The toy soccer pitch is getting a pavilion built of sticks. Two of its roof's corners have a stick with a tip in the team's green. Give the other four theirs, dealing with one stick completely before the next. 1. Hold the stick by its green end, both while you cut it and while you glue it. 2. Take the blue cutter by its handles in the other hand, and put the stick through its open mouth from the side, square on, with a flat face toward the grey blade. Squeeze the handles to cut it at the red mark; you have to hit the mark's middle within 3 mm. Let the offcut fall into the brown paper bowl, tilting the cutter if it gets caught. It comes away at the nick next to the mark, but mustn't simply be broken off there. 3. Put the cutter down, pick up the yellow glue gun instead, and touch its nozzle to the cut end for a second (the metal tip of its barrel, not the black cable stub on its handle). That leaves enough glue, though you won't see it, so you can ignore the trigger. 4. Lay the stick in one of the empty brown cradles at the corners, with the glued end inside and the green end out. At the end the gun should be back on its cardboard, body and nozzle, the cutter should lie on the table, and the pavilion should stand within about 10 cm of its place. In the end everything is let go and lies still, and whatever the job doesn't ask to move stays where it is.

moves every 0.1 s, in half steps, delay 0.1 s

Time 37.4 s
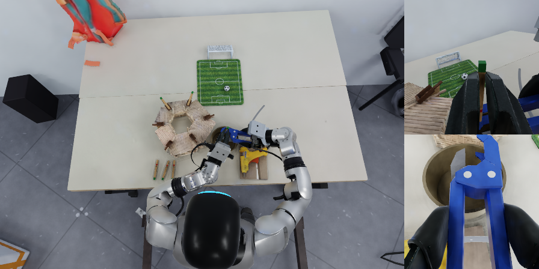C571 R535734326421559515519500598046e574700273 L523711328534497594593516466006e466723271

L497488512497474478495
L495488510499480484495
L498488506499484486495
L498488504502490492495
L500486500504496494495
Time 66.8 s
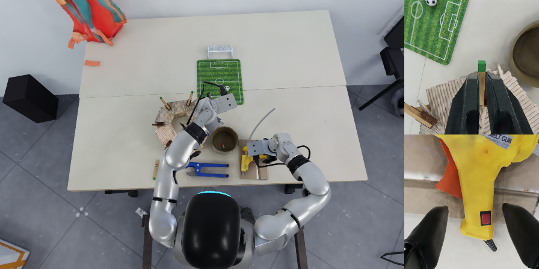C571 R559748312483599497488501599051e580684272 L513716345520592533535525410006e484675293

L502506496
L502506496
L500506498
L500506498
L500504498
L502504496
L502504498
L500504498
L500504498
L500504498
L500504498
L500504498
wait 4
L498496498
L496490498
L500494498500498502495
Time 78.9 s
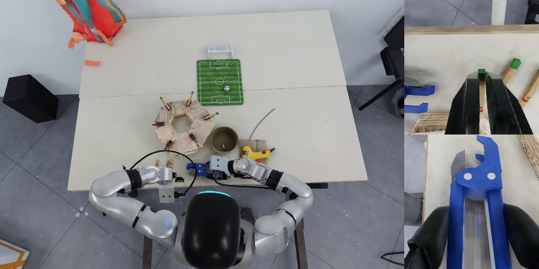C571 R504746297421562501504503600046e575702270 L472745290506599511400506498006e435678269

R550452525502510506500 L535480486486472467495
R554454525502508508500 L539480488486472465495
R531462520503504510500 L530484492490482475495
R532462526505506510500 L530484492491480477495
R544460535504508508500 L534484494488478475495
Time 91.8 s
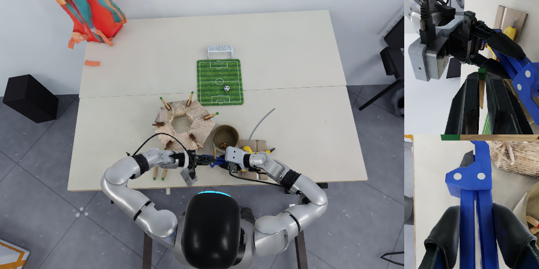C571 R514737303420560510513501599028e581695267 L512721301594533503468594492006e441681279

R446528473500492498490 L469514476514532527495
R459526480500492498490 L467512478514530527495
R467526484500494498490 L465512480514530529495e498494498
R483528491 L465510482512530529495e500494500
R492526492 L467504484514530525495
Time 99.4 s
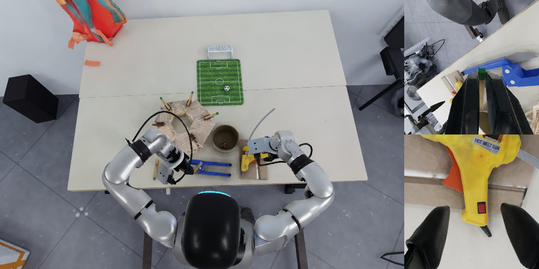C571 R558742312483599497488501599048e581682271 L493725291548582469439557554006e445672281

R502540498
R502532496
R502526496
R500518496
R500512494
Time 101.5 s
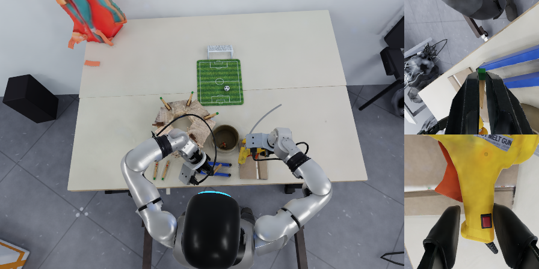C571 R555737314482598500504501600029e579681273 L511729290548581467439558555006e457673289

R483478511502510504490 L516502505
R485480513502508504490 L514502503
R483478515504506504490 L516502503
R483478513504506504490 L514502503
R485478513504508502490 L514502505
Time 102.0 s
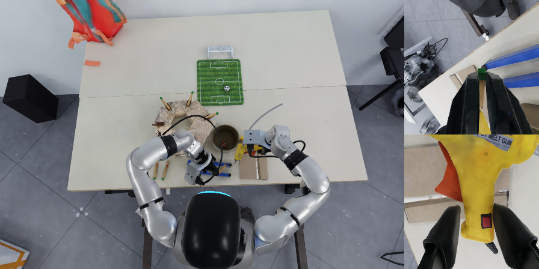C571 R553735316481598501510501599029e578680275 L515729290548581467439558554006e460674291

R483478513502508504490 L514502505
R487482511 L508500504
R490486509 L502500504
R496488506
R494488506
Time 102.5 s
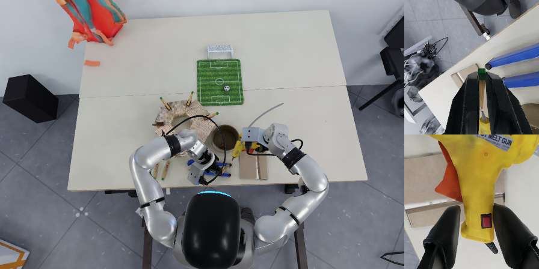C571 R551733317481598502515501599029e577679276 L517730290548581467439558554006e462674291

R494488506
R494488506
R496492504
R498494504
hold
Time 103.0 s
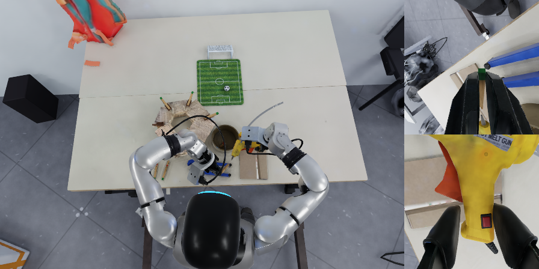C571 R550732317480598503515500599029e577679276 L517730291548582468439558554006e462674291

hold
hold
hold
L502498508
L503498514
L505498516
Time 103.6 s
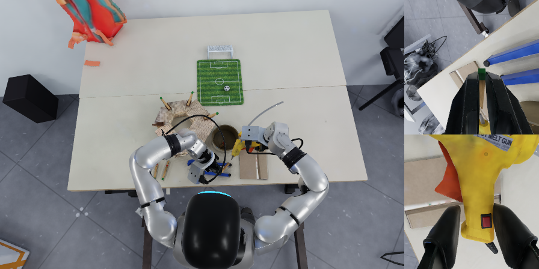C571 R550732318480598503515500599029e577679276 L518729292549581469438558554006e462674292

L505500514
L505500510
L505500510
L507500510
L509500510
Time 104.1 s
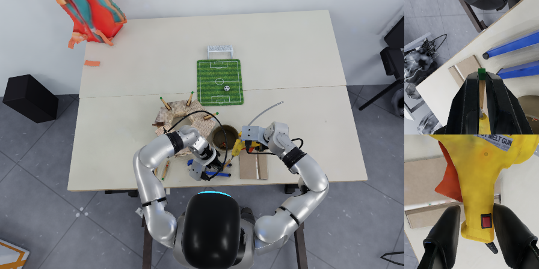C571 R550732318480598503515500599029e577679276 L519729294549581468438558553006e465674292

L509500510
L504500508
L502500506
L502500504
L502500504
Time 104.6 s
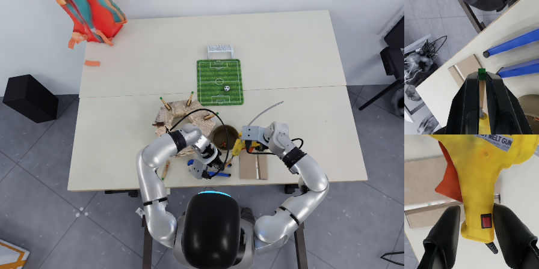C571 R550732318480598503515500599029e577679276 L520730295548581467438558553006e467674293

L502500504
L502500504
hold
hold
hold
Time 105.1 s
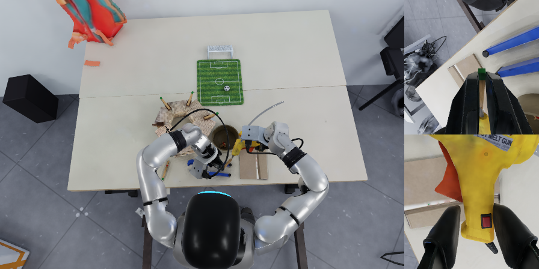C571 R551732318480598503515500599029e577679276 L520730295547582467438557554006e467674293

hold
hold
hold
hold
hold
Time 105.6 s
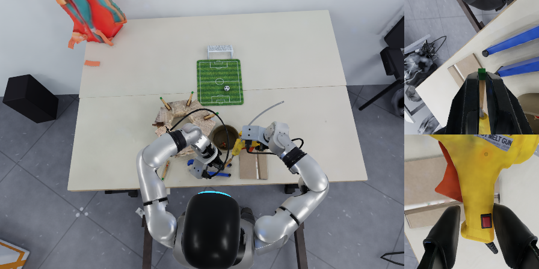C571 R551732318480598503515500599029e577679276 L520730295547582468438557554006e467674293

hold
hold
hold
hold
hold
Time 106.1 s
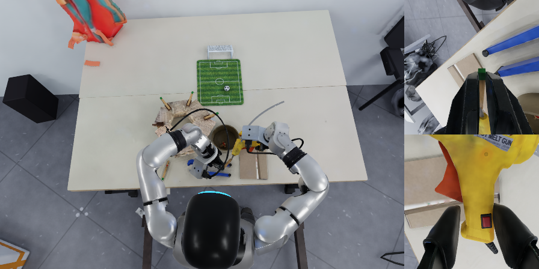C571 R551732318480598503516500599029e577679276 L520730295548582468438557554006e467674293

hold
L489498487
L477498475
L464496472507500512495
L458494472510504525495
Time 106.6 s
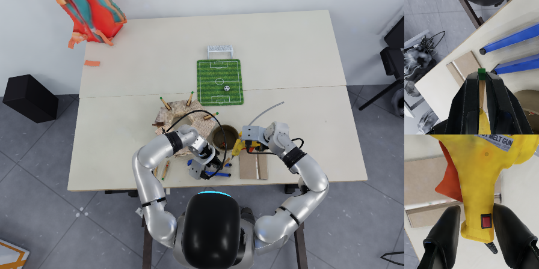C571 R551732318479598502515501599029e577679276 L518729295549582472437556554006e463673292

R512508495502492498490 L443488483514502535495
R523516487500484496490 L425484492514498541495
R535530478500474494490 L416480501514496541495
R543540475500470492490 L414482501514498539495
R531532482500476494490 L434490496506500530495
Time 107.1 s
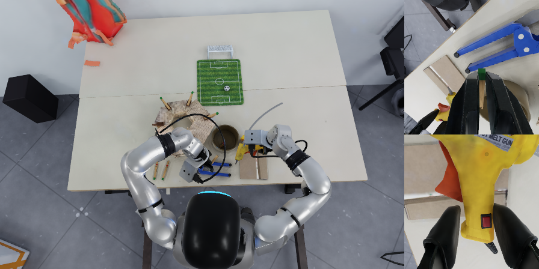C571 R554735315481598500505501600029e579680274 L506723297529595489426530560006e459664287

R521530489500478496490 L434490498506500530495
R519532491502480498490 L424484502510498533495
R519528491500486496490 L430486502508498530495e481488483
R512526495500490498490 L428488502506498530495e483492487
R510526499 L426484508508498532495
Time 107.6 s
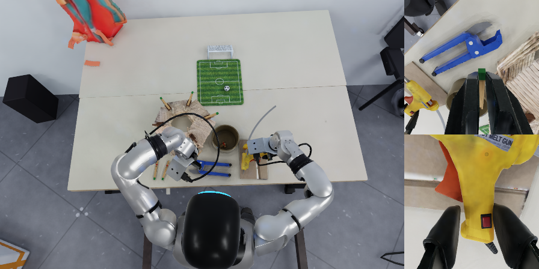C571 R558741312483598496488502599029e581682272 L492719301510600501420508559006e455658283

R506524498 L434484510508498530495
R506520500 L432488510506498532495
R506518500 L433490512506498532495
R506516498 L435488514506498530495
R506512498 L452496507501498522495
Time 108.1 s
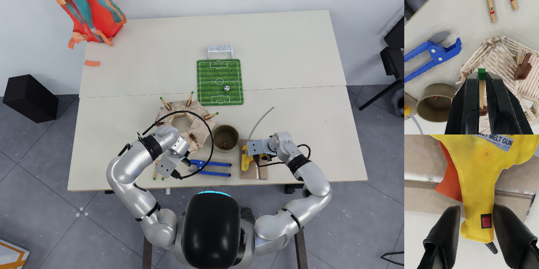C571 R558745312483598496486501599029e580684272 L481714305493599510419488557006e454655280

R506510498 L456498507499498520495
R506510498 L458498508499500522495
R506510498 L459496510499500524495
R506508498 L464496508499500522495
R506508498 L466498506499500518495
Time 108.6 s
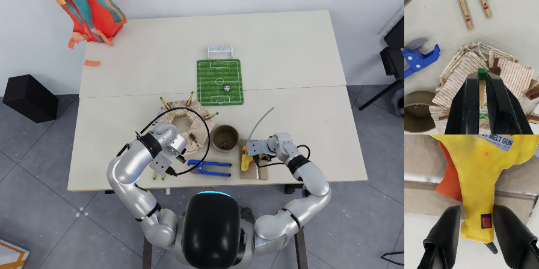C571 R558746312483598496487501599029e580684272 L473713308480597513420476555006e455654280

R506508498 L470498504499502516495
R506508498 L470500504497502518495
R506506498 L470500506495502520495
R506504498 L470500506495500522495
R506504498 L474502502495500516495
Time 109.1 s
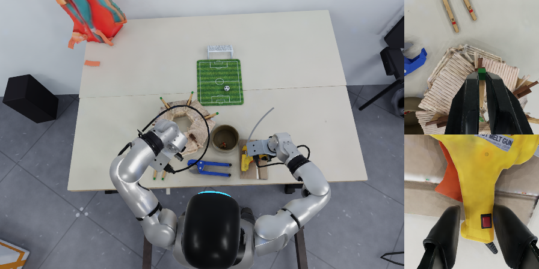C571 R558747312483598496487501599029e580685272 L471712310473595514422470555006e457654280

R506504498 L480504497495500510495
R504504498 L484504495494500508495
L486504495496500508495
R502502500500500498524 L486504495496500506495
R502500500500500498524 L486504495496500506495
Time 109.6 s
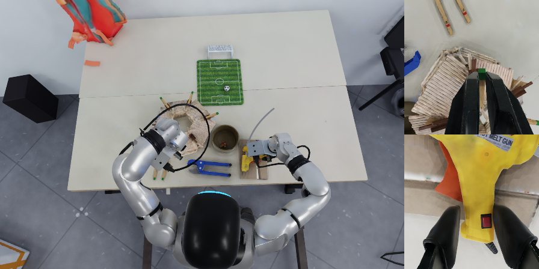C571 R559747312483598496487502599032e580685272 L469712311468594513423466555006e458654281

R502500500500500500516 L490502495496502506495
L492502496
L494502498
hold
hold
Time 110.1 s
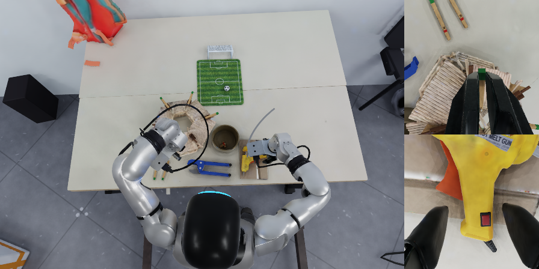C571 R559747312483599496487502599051e580685272 L467712310466593512425465556006e458654281

hold
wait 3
L498508494
L497516490
L498514494502502500495
L500514496
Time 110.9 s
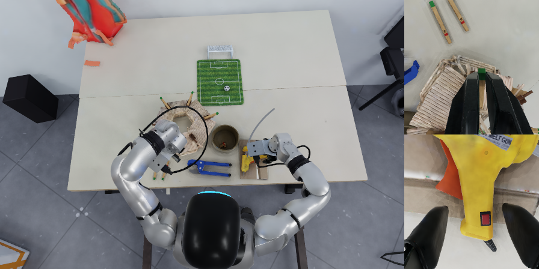C571 R559747312483599496487501599051e580685272 L467714309465593512425465556006e457654281

L500514498
L502512500
L502512500
L502512500
L502510500
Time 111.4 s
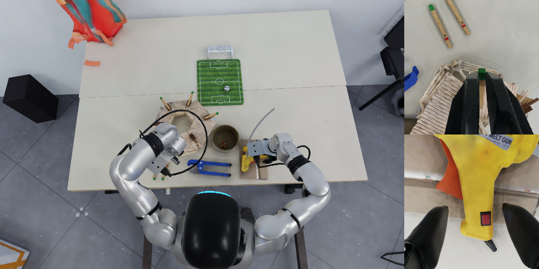C571 R559747312483599496487502599051e580685272 L466717308465593512426464557006e456656281

L504504504
L506502506
L506500506
L506500506
L506500504
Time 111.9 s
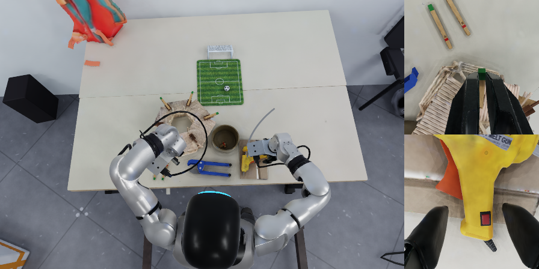C571 R559747312483599496487501599051e580685272 L466718308465593513426464557006e456656282

L506500504
L504500504
L504500502
L504500502
hold
hold
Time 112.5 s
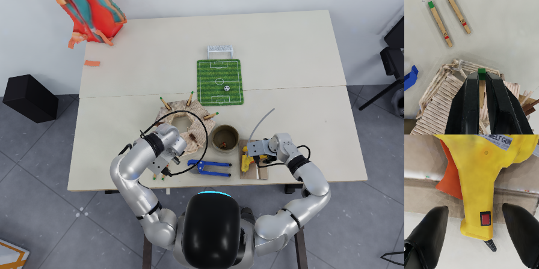C571 R559747312483599496487501599051e580685272 L466718308465593513425464556006e456656282

hold
hold
L500500500500500500514
L500500500500500500512
L500500500500500500508
hold
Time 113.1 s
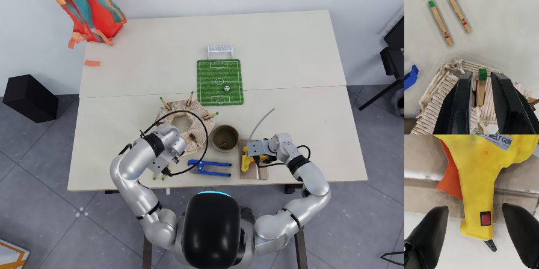C571 R559747312483599496487501599051e580685272 L467718308465593513425464556017e456656282

hold
hold
R500484500 L504488498
R500468500 L508478496
R492456498500502506515 L512470491500496496513
R478450497501502514515 L509470485500494492513
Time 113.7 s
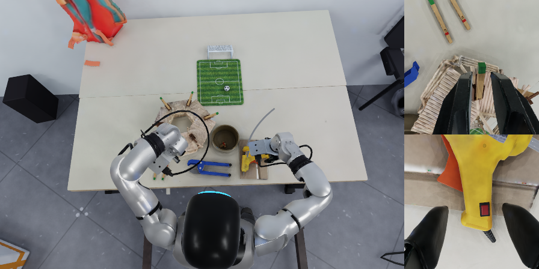C571 R560744312484599497488501599054e581683271 L468715309466593515426464556020e456655281

R453456489502506526508 L504482474503490486507
R429460484502508536500 L498494462503488480500
R441474485500506530500 L498504468501490486500
R437484486500504526500 L496518468499492486500
R429488482500504528500 L492530466499490484500e453532481
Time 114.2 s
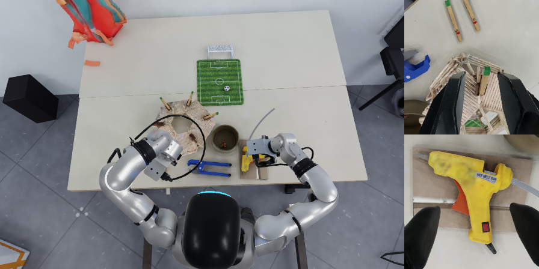C571 R551737309466594498493499600065e583681269 L468712304475596515418471550030e450653275

R423488478498506530500 L488532465499490484500e447540477
R417490479498506530500 L492536468501492486500
R413492479498506530500 L492540470503492486500
R410494475498506530500 L488548471503492486500
R412496475498506532500 L490552473503492484500
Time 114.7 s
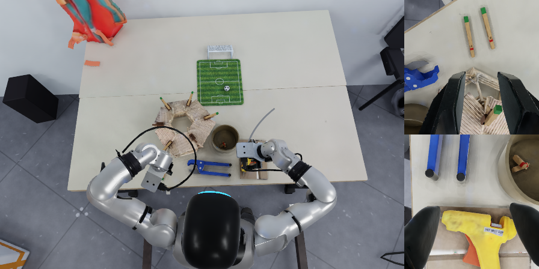C571 R534735305447585500498499600065e583683269 L466721296487598512410484541030e440661270

R413496477498506532500 L490552475503492486500
R419496479500506528500 L493548476503492488500
R443494485499504520500 L495534484502494492500
R453498485499504518500e492532500 L495530486500496494500
R457500486499504518500e492534498 L497528488500496494500
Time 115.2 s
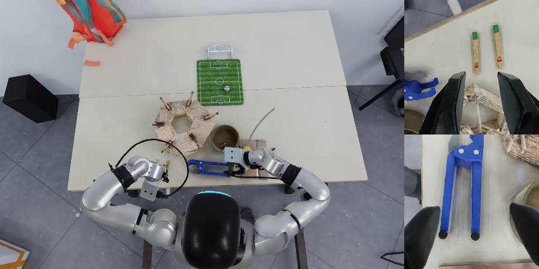C571 R519736301432573503503500600065e581689270 L464730291497599514406492533030e434668264

R457498488501502516500 L497528486500496494500
R466496494503502514500 L497524488502498494500
R469498492501502512500 L497520488500498496500
R475498491499500510500 L499516490500498496500
R475496489499500512500 L501516490
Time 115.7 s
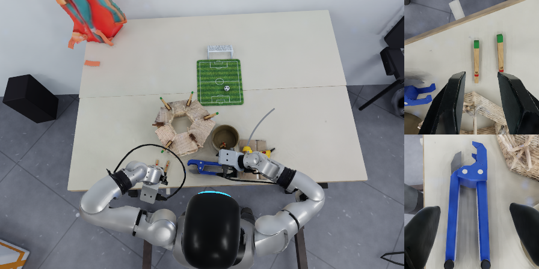C571 R513737300426567505507500600065e580694269 L463735290500599515405496530030e433671261

R477500489499500512500 L499518490498498496500
R477502491499502512500 L499520490498498494500
R478500493501502512500 L500520492500496494500
R486500495501502510500 L500514494
R490496497500500506500 L502506494
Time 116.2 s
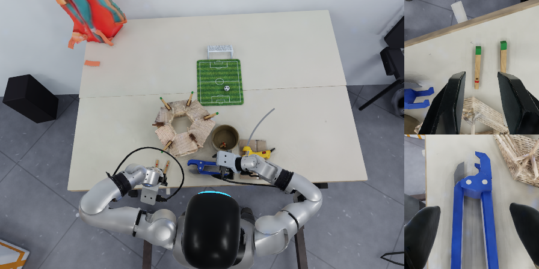C571 R509737299421561506509502600065e579697269 L462738290504599516404499526030e432672260

R492496496 L502504492
R492496496 L502504492
R492496494 L502504492
R494496494 L502504492
R494496496 L502502492
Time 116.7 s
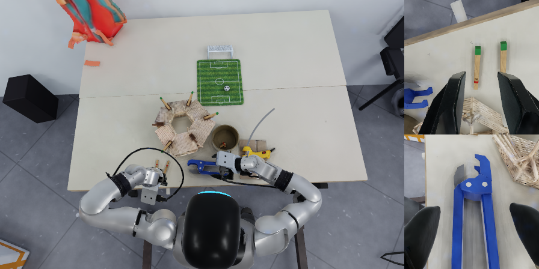C571 R508737299420560507510502599065e579698268 L462739290504599516403500526030e432672260

R496498496 L502502496
hold
hold
hold
hold
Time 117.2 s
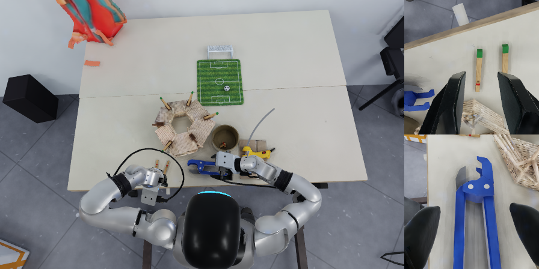C571 R508737299420560506509502600065e579698268 L463739289504599515404500526030e432672260

R494518502 L500518502500502500491
R490532503 L502532504500502500491
R492538504 L500532508500500500495
R496536504 L501526512
R496532502 L499522512
R498530500 L499520510
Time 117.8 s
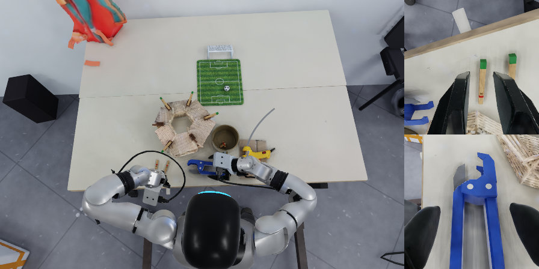C571 R505742299419559506509502600065e577701269 L464745289504599513404500528022e433672265

R500526500 L498518508e500516506
R498522500 L498514508e498516504
R498522498 L501508518506500500500
R498522498 L501504522508502502500
R498520498 L501510512
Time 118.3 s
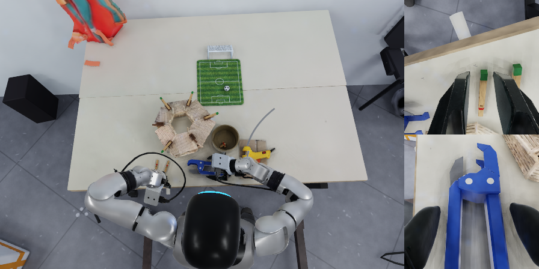C571 R504746299420559506509502600065e575704269 L463749289504599513404500528022e434674267

R500514498 L501506510
R502510496 L498502508
R502508496500498500478 L498498506502498500479
R502508496500498500478 L498498504502498500479
R502506496498498498488 L498498504502498500492
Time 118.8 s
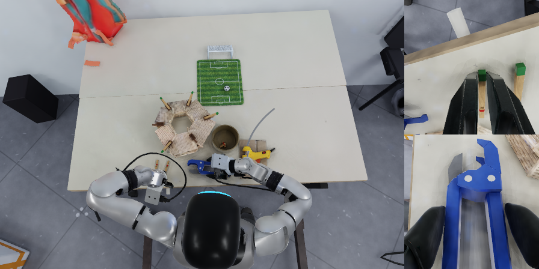C571 R504747300419559507509501600051e574704269 L464750290504599514404500528007e435675268

R502506496 L498498504502498500495
R502506496 L498500504502498500495
R502506496 L498500502502500500495
R502506496498500498507
R502506498
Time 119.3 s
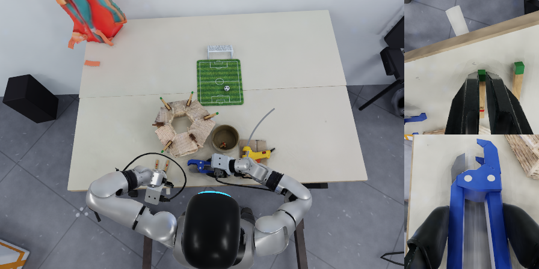C571 R504747300419559507509501600047e574704269 L463750290503599515404499527006e434675268

R502504498
R502504498
R502504498
R502504498
R502504498
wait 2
R500492498 L500482500498498498495
R500482498 L502466500
R500468498 L508468496493488488495
R500456502 L515478485487478479495
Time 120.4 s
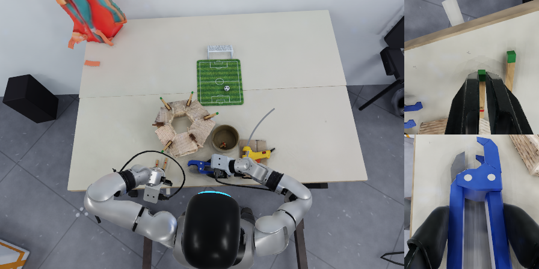C571 R505748299421561505509503600046e575704269 L463747292504599516403500525006e434674266

R506438506506502508500 L521484485484472471495
R510424507511502511500 L525482488486468469495
R529420512511502511500 L531482488486468469495
R543424514509502512500 L533480488484468469495
R527442514509502512500 L526486494491480479495
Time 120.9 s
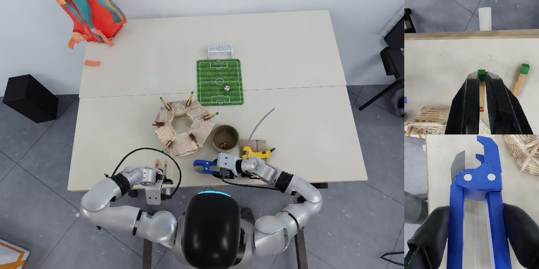C571 R512739298422562506511504599046e580698267 L467743288521597508402521504006e432674261

R527446520511502511500 L528486496491480479495
R540446530511504511500 L534484494488476475495
R536452530511504509500 L528486496491478479495
R533454542511504509500 L532484498491478477495
R537454552511506509500 L538484498488474473495
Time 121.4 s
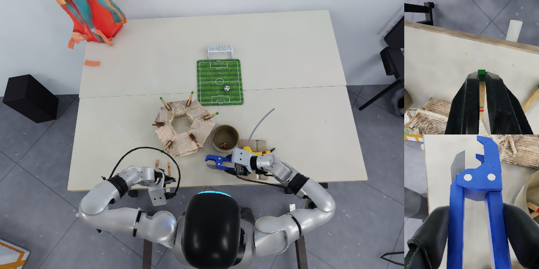C571 R521733300421560508514504599046e585691262 L472741287535594506407535487006e431674259

R533460550510508507500 L532488496489480479495
R528460560512508507500 L534486496489478477495
R530462572512510507500 L542484498486476473495
R524466563512508505500 L534486498489480477495
R526476567512508503500 L538486500487478477495
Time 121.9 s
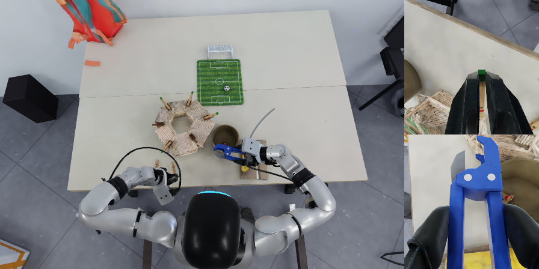C571 R529730310420559513520506598046e585691264 L478738287549587507418548469006e431674258

R526480575514510503500 L546482503486474473495
R527490581514512501500 L554478507484470467495
R526498573512512499500 L555476511484468465495
R520500561512508497500 L555476513484468465495
R517498551512508497500 L555476517484468465495
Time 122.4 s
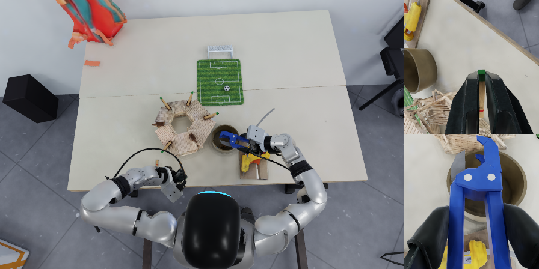C571 R534733322422560519527505596046e581693269 L488734289564576511438560450006e432674261

R510488535514504499500 L555474519484468465495
R506480526512502501500 L553474523484466467495
R499474518512500503500 L552472527484466467495
R497474518512500503500 L552470531486466467495
R495472516512498503500 L550468533486466465495e510516525
